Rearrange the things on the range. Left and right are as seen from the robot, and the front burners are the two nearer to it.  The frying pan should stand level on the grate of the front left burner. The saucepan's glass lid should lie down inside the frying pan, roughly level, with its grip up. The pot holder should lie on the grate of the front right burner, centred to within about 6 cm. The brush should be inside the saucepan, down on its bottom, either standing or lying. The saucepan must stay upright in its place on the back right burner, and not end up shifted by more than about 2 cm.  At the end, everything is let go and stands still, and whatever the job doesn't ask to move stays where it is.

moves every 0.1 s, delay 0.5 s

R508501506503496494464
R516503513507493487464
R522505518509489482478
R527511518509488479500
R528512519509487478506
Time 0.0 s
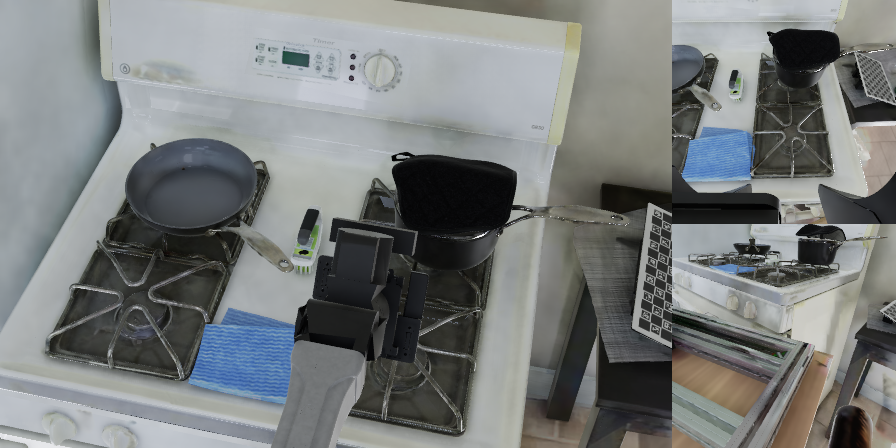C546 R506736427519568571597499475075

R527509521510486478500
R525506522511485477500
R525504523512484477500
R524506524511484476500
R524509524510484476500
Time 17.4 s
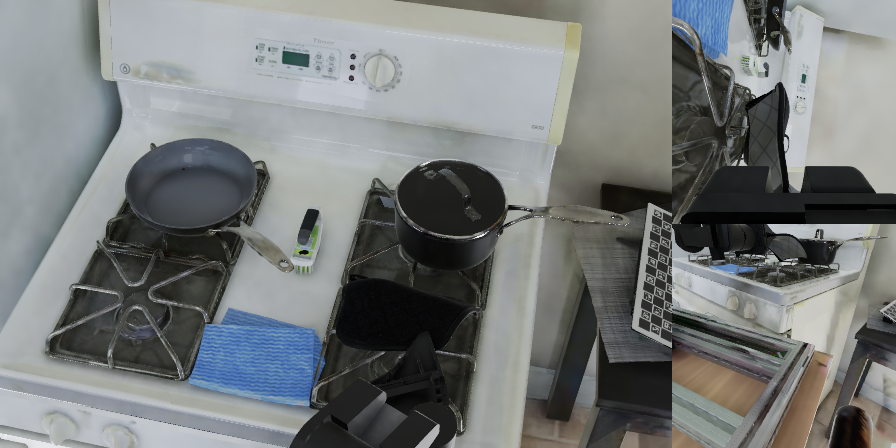C546 R524754440482499598484401497004

R502525492494502503497
R501525492494502504497
R501522493494502504497
R501513496496501502497
R502511497496501502497
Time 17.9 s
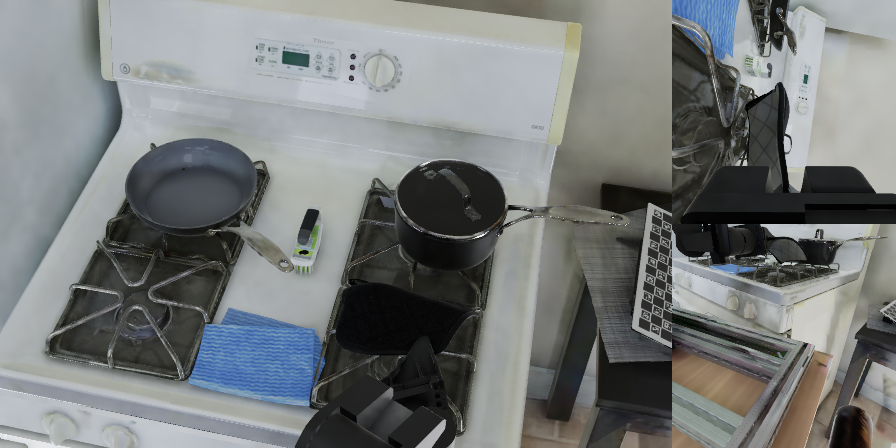C546 R524756440482500598484401497004

R502510498496501503497
R501510498497501503497
R501510499497501503497
R501509499497501503497
R501508500497501503497
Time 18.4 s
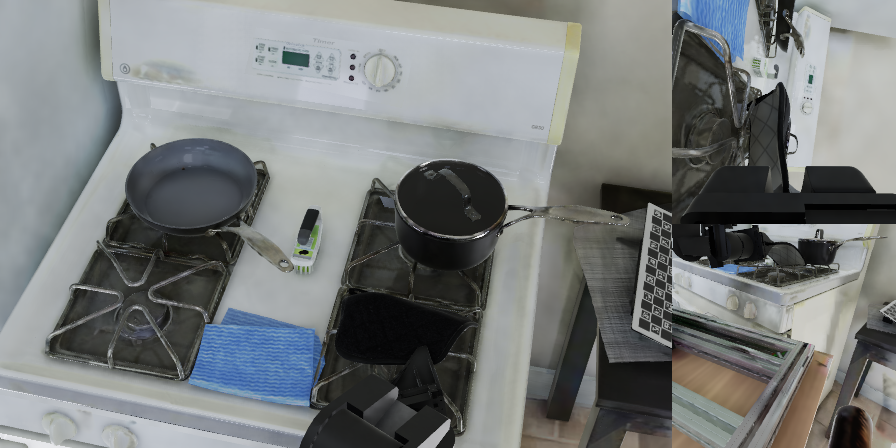C546 R524760439483502598484401499004

R501508500497501503497
R501508500497501503497
R501507500497501503497
R501507500497500502497
R501507500497500502497
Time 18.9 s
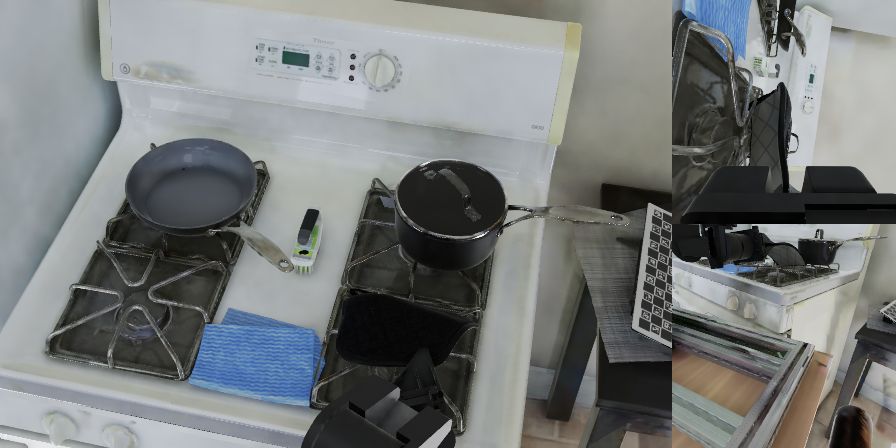C546 R524760438483502599484401499004

R500505500
R500504500
R500502500
hold
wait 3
R499498500
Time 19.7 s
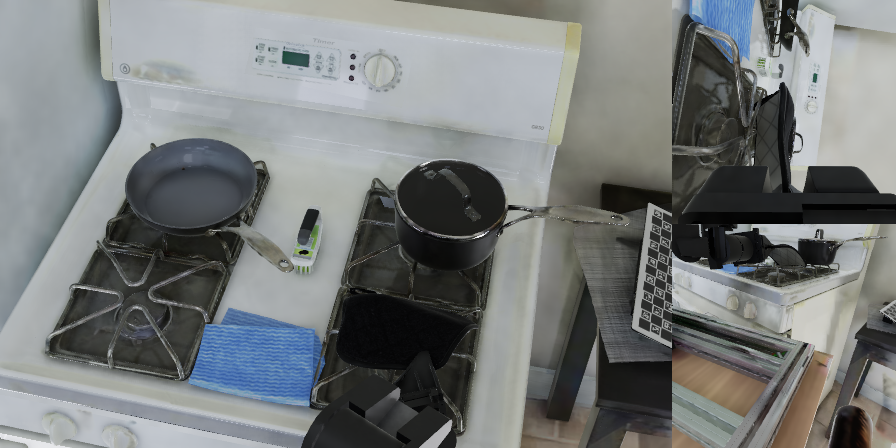C546 R525762438484504599486401502005

R499498500
R499509501493501503540
R499521502486501505540
R499527501481502507540
R498518503483500504522
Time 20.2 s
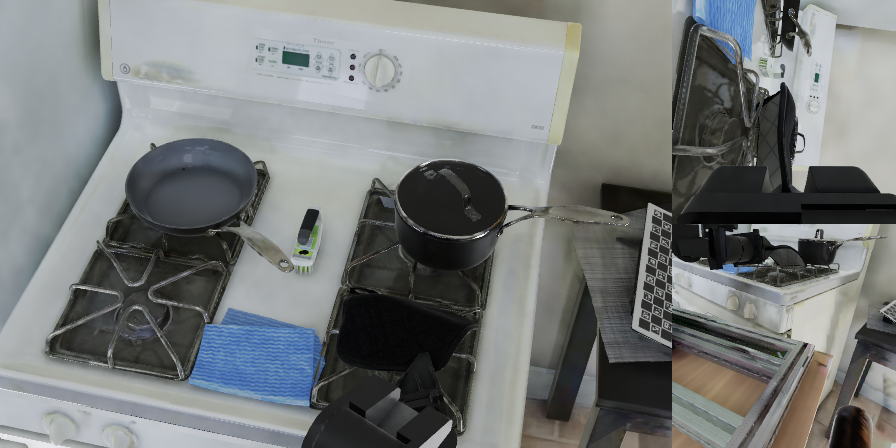C546 R525763438484505599487401503006

R502500495491500501500
R503492487496499501500
R503488477500500502500
R504483472502500503500
R498466483504498505500
